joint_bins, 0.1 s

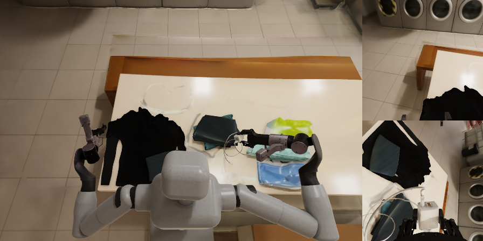R joints 86 115 -74 -118 49 -35 69, 277 -275 457, 33 79 -52, 63 22 74, 36. L joints 31 46 -38 -122 -70 47 24, 422 491 291, 82 21 -52, 25 -97 0, 71. Camera -139 27 1406, 47 -2 -88, -1 -100 1

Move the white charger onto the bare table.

118 128 129 126 125 128 124 0 128 128 128 128 128 128 128 255
